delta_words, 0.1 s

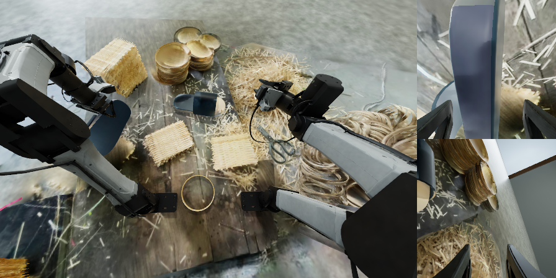R 195 348 349, -57 21 80, 24 -88 41, 34. L -439 450 295, 1 100 -9, 96 -3 -28, 68. Camera 631, 1 93 36, 100 -1 0

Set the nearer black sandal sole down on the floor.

R right 0 tipaway 0 open 1 L left 4 down 5 near 1 tipaway 2
